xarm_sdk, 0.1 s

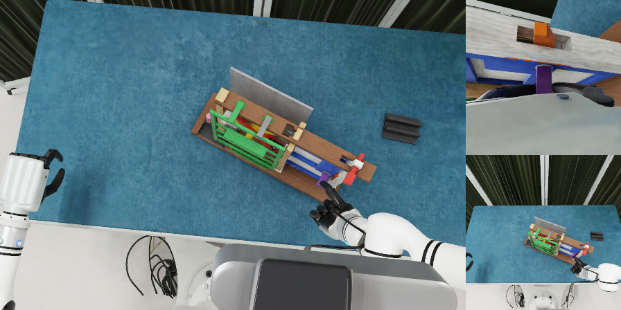R 366 -174 138, 87 43 -24, -12 -29 -95, 16, tips -9 82 131, -8 122 137, -15 90 84, -33 89 79, -52 94 76. L 338 399 200, 53 -32 -79, 83 1 55, 15, tips -8 73 133, -5 113 140, 6 84 87, 23 85 82, 42 91 79. Camera 202 15 1118, 21 2 -98, 10 -99 0
right.set_servo_cartesian([365.8, -174.5, 138.4, -104.2, -11.6, -61.1])
right.set_gripper_position(129)
right.move_thumb(-9.3, 82.3, 130.5)
right.move_index(-7.6, 122.3, 136.7)
right.move_middle(-14.6, 89.6, 84.0)
right.move_ring(-32.6, 89.0, 79.4)
right.move_little(-51.7, 94.3, 76.5)
left.set_servo_cartesian([338.4, 399.0, 199.8, 144.8, 16.0, 79.6])
left.set_gripper_position(121)
left.move_thumb(-7.6, 73.3, 133.4)
left.move_index(-5.0, 112.8, 139.6)
left.move_middle(5.5, 83.8, 86.6)
left.move_ring(23.4, 85.1, 81.9)
left.move_little(41.8, 91.1, 78.9)

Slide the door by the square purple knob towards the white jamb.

right.set_servo_cartesian([365.8, -177.7, 138.5, -99.6, -8.4, -61.9])
right.set_gripper_position(0)
right.move_thumb(-9.2, 82.0, 130.6)
right.move_index(-7.6, 122.3, 136.6)
right.move_middle(-14.6, 89.6, 84.1)
right.move_ring(-32.6, 89.0, 79.3)
left.set_servo_cartesian([338.5, 398.9, 199.9, 144.8, 15.9, 79.6])
left.set_gripper_position(171)
left.move_thumb(-7.6, 73.7, 133.3)
left.move_index(-4.9, 112.4, 139.4)
